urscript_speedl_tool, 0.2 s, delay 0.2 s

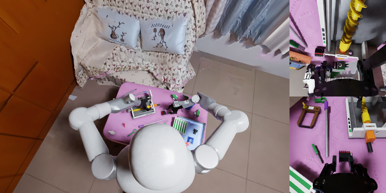R 184 1176 341, -78 59 -18, -23 -2 97, 28. L 4 1157 385, 53 84 11, -34 9 94, 68. Camera 1262, -1 93 37, 100 2 0

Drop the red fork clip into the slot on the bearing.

speedl(in_tool([-0.018, -0.137, -0.061, -0.01, 0.14, -0.06]), a=5) # right
rq_move(155) # right
speedl(in_tool([0.002, -0.006, -0.035, 0.12, -0.18, -0.39]), a=5) # left
rq_move(0) # left
